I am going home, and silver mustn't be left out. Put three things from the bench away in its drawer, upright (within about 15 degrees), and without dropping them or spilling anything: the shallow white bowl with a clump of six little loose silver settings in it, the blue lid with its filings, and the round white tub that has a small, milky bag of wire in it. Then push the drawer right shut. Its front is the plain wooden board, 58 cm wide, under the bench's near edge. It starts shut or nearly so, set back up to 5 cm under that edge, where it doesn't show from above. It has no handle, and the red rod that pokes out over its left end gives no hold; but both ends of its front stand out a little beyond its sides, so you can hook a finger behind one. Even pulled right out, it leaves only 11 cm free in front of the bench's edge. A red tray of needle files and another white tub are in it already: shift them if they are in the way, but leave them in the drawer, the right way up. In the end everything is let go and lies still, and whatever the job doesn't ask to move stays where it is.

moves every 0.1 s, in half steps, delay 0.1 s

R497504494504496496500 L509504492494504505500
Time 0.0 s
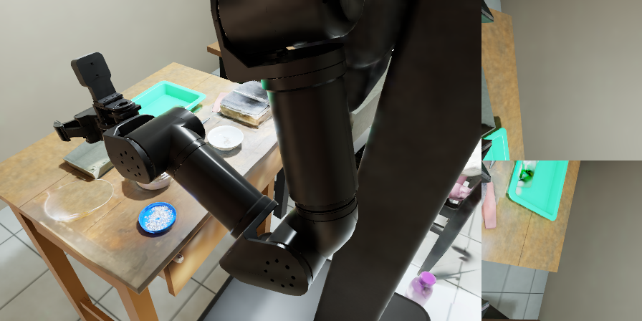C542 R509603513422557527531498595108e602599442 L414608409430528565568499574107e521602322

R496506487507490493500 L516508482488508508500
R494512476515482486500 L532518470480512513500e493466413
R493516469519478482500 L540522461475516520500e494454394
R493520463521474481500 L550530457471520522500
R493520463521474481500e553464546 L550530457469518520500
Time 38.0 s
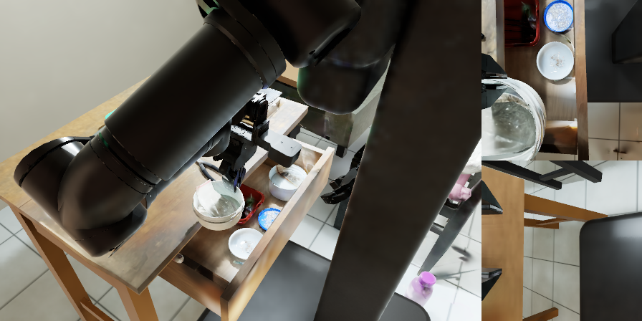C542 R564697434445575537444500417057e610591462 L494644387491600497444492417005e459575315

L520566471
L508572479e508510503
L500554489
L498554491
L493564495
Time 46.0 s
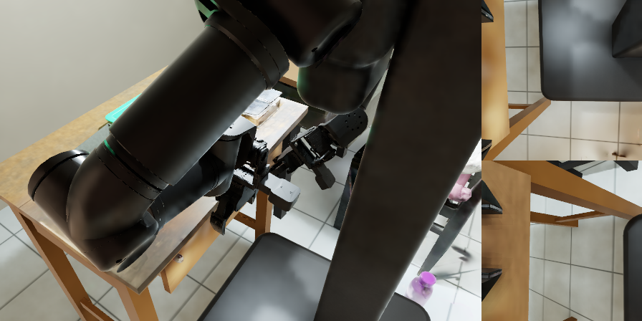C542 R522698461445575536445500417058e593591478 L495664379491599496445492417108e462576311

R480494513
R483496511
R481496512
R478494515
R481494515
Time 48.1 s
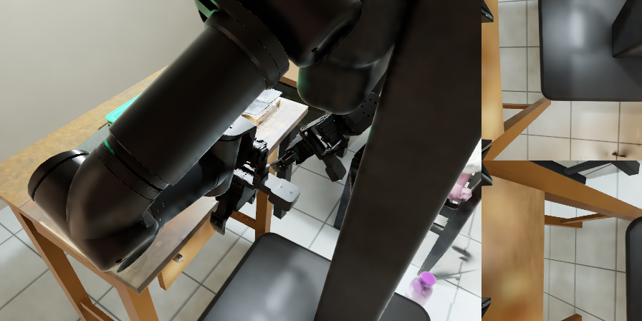C542 R528685457444574537444500417106e600585483 L495664379491599496445492417108e462576311

hold
hold
hold
hold
hold
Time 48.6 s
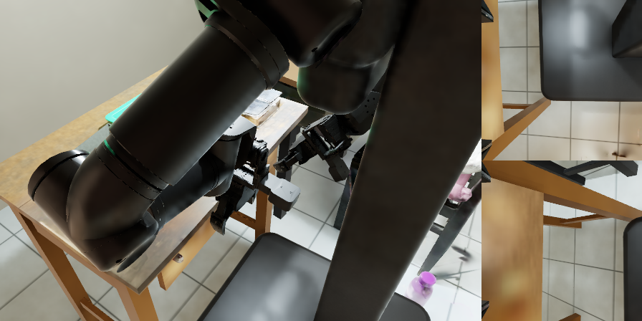C542 R529684457444574537444500417108e601584483 L495664379491599496445492417108e462576311

hold
hold
hold
hold
hold
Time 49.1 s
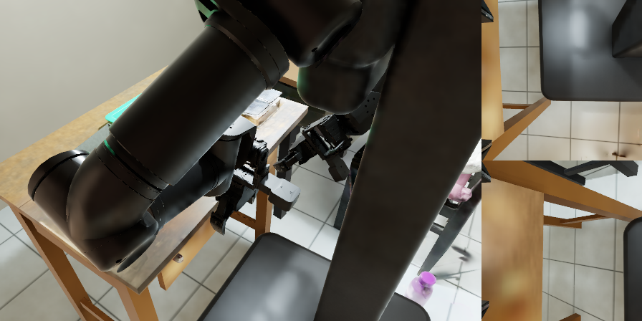C542 R529684457444574537444500417108e601584483 L495664379491599496445492417108e462576311

hold
hold
hold
hold
hold
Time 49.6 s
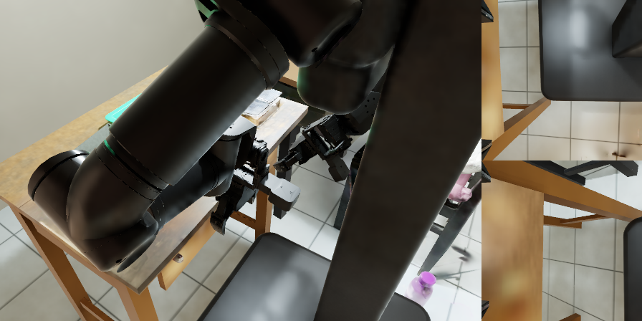C542 R529684457444574537444500417108e601584483 L495664379491599496445492417108e462576311

done
